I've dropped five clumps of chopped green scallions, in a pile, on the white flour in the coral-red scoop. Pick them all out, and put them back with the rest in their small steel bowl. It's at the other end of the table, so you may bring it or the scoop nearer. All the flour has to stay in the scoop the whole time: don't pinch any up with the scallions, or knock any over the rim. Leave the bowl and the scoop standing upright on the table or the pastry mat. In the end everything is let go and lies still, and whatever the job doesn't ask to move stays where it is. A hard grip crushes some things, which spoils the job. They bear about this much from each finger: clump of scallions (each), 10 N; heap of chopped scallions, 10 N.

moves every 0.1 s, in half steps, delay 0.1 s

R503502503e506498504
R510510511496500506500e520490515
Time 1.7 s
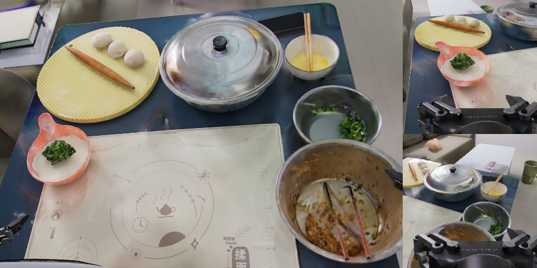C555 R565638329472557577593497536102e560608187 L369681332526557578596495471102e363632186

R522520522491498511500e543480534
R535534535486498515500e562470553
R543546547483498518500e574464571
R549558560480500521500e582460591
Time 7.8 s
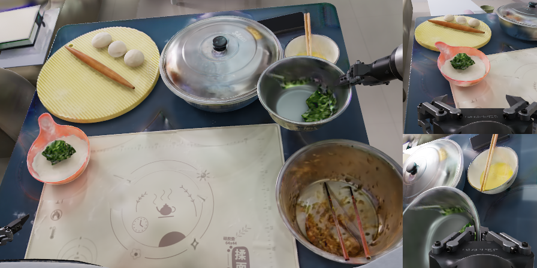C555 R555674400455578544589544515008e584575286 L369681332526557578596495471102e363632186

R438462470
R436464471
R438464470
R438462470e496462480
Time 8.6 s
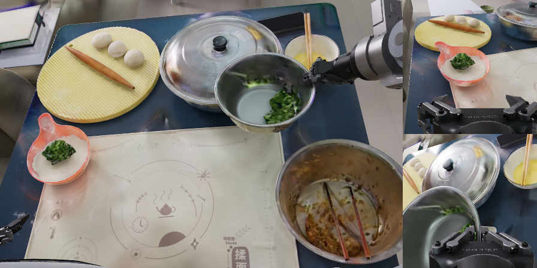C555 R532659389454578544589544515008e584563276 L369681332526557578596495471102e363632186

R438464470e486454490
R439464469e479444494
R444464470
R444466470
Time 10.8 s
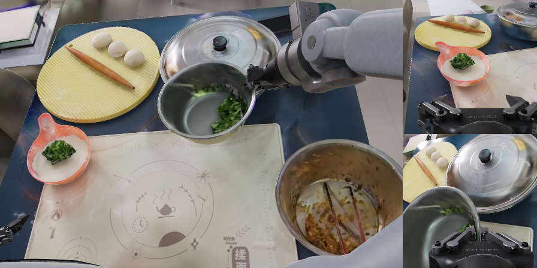C555 R500659387458580542591536522008e568547291 L369681332526557578596495471102e363632186

R353622500498478501493e426560634
R339622483497480505493e423578624
R335612466495482510493e426586607
R348594455494484513493e435584584
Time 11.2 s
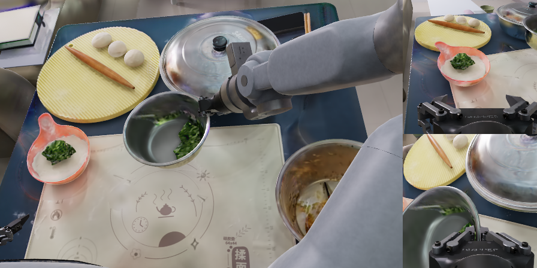C555 R471682387452580536587537533008e555558316 L369681332526557578596495471102e363632186

R379568460496488512493e450570559
R424540472498494507493e469546533
R469516489e487520513
R494504500
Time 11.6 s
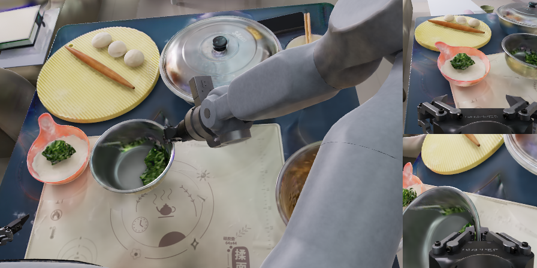C555 R450693380445578530582543538008e545570327 L369681332526557578596495471102e363632186

hold
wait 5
L502502514489494504495
L504506526477490507495
L515496539475490508491e285394596
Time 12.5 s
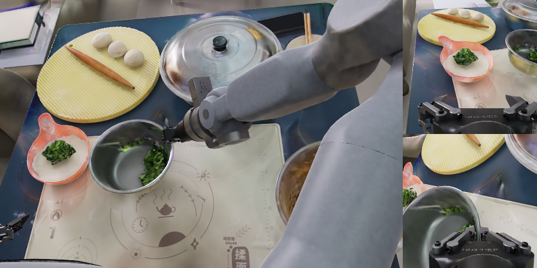C555 R450694380445578530582543538008e545570327 L368682334522562575597495476100e357631190

L514508531468492511493e262346646
R500510500 L513514527466492511490e308368677
R500518500 L509510529468492513493e363410678
R499520498 L506506523478494509495e421446638
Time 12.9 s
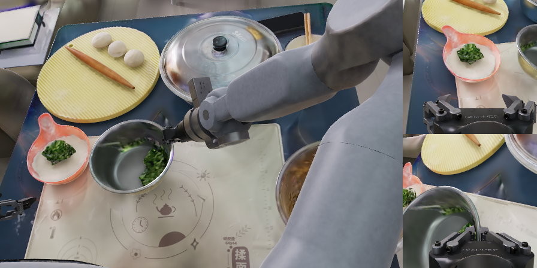C555 R450694381445578531582543538008e545571328 L370683340515575564598495483091e323612210

R502518499 L501502521485496507495
R502516499 L497502518487494506500
R502514499 L499500517489496506500e474462580
R501510497 L500502513493498504500e481460559
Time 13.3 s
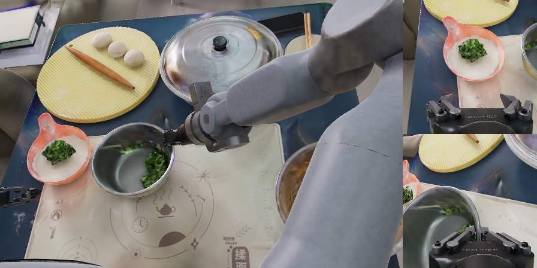C555 R450697381445578531582543538008e544573329 L371683344508584554599498488084e311604234

R501510497 L496502512495496504500
R501510497 L497502509492496502500
R501510497 L498500513492496502500
R502510499 L497500516493496504500
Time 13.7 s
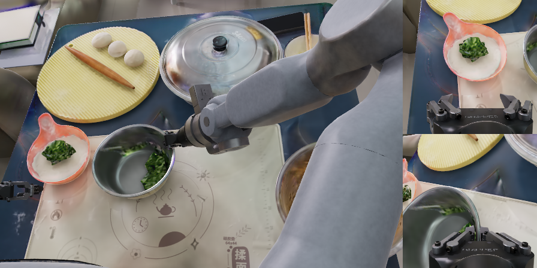C555 R450699380445578531582543538008e544574329 L372684345505587548600499491084e308598245

R502508499 L497500511
R502506499500500500528 L498498507
R501502497500498500528
R501502497498498501523
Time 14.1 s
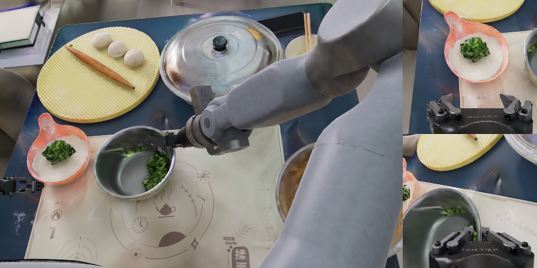C555 R450700381444577531582543538020e544575329 L372684347503589546600501492084e308596251

R503504497497500499506
R504504499
R503502497
hold
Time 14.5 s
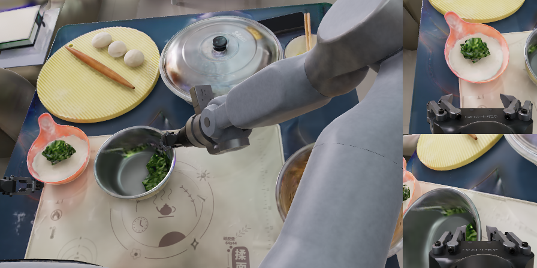C555 R450700381445578530582543538034e544575329 L372684347503589546600501492084e308596251

hold
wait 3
R511486494 L499502511501514497476
R522472489 L499504521503528497476
R534456482 L492506526501530497482
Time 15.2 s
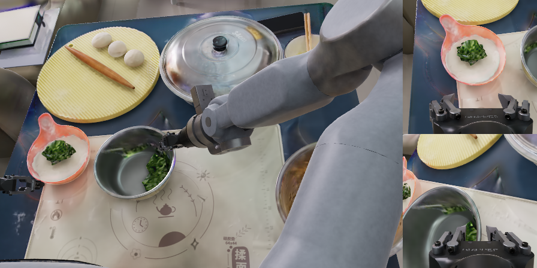C555 R451699380445578530582543538034e545573328 L373684349508588547599500485071e308596251

R542448476 L493506523501530497495
R534458481 L495504516501522497500
R530464482506490500500 L490508516499522498500
R532464477512480498500 L497508522501532497500
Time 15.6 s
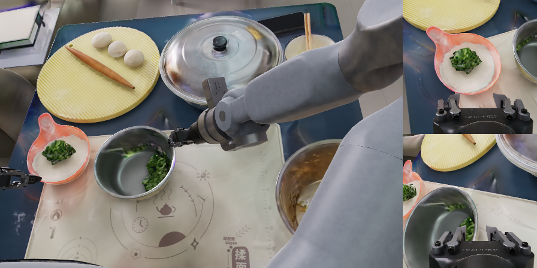C555 R458690376444578530581543540034e552566322 L372684354519587546594498466060e308590251

R541464478515476495500 L492508526501534497500
R540464474517472494500 L492508526499534498500
R542464474517472494500 L490506528499534498500
R542464476517472494500 L491506530501532497500
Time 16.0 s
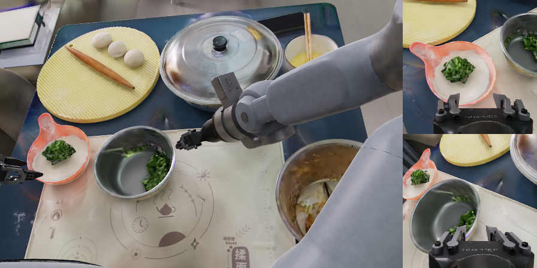C555 R464684371441576528574536557034e556560316 L372685359531585542584497445060e307590254

R541464476517472494500 L489506531503532497500
R541464476518472496500 L492506528503534497500
R541464476518472496500 L490506528503532497500
R542466476517472494500 L491506530503532497500
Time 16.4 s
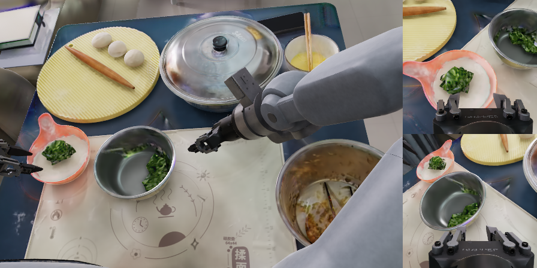C555 R473676365438575523559524577034e562553307 L372686365544583533564496424060e308592263

R536468480517476494500 L490506533503534497500
R530472484514480498500 L490506533503534497500
R516484491508488499500 L487506532501532497500e514484567
R507494502 L488508529501532497500e517476572
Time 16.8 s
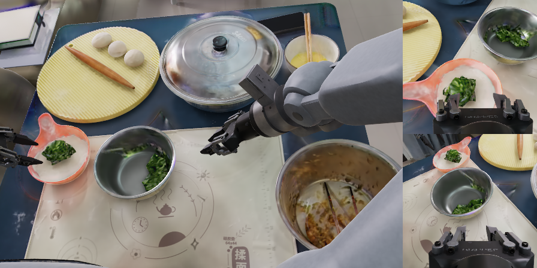C555 R479670360437575520545514588034e565548300 L373686371554581523543497410060e309593274

L484508528502534499500
L482508529502530499500
L485508518502518499500
L488510514500516500500
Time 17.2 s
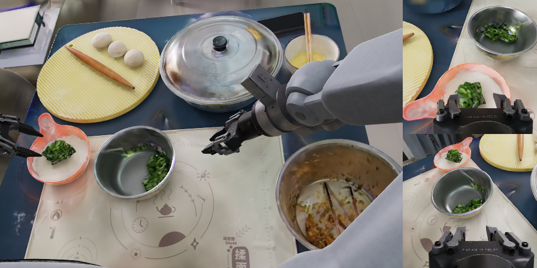C555 R479670360437575520545513589034e565548299 L372686377560579512521499402060e313590287

L492508509500518500500e518486542
L494506513500516500500e520484542
L489506506501510502500
L491506505500508500500
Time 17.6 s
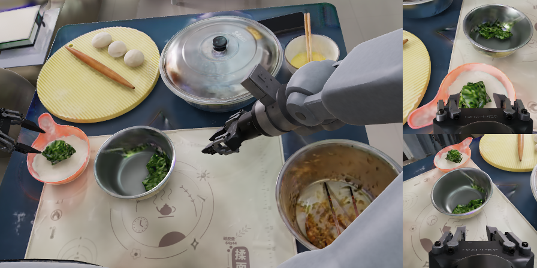C555 R479670360437575521544513589034e565548299 L372687380562579506510500401060e316589294

L496504506500510500500
L496506508500512500500
L496504508500512500500
L495504504500508500500e515488527
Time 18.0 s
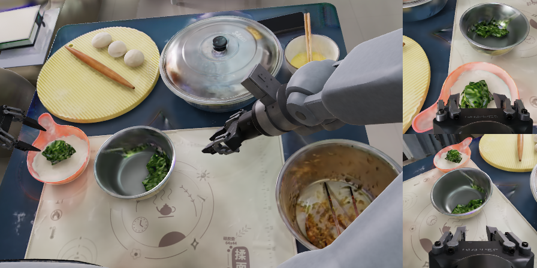C555 R479670360437575521545513589034e565548299 L371687382562578502502501400060e319589299

L494502502e509486516
L493504498
L497504497
hold
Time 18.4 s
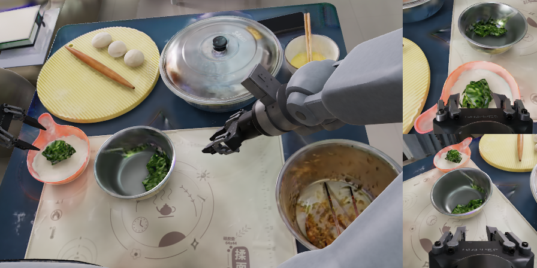C555 R479670360437575521545513589034e565548299 L371688383562578500499501400060e320587302

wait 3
L506508500502502512495
L513516500504502526495
L525514498506504530495
L530514494506506530495
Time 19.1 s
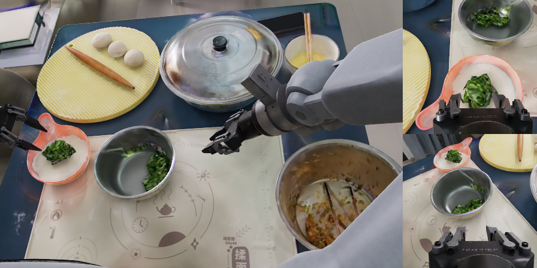C555 R479670360437575521545513589034e565548299 L371690383552585502499503400056e320585302

L525518494505506528500
L523518494505506522500
L515514495502504512500
L507512496
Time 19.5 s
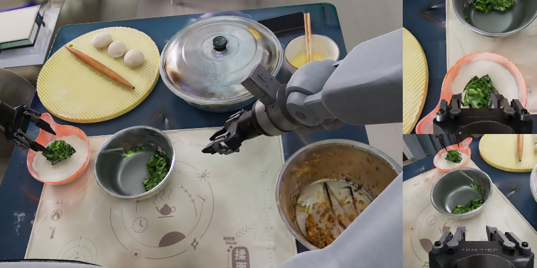C555 R479670360437575521545513589034e565548299 L375693383536593504495506400053e322582304

L502512499
L501516497
L502510499
L500510500
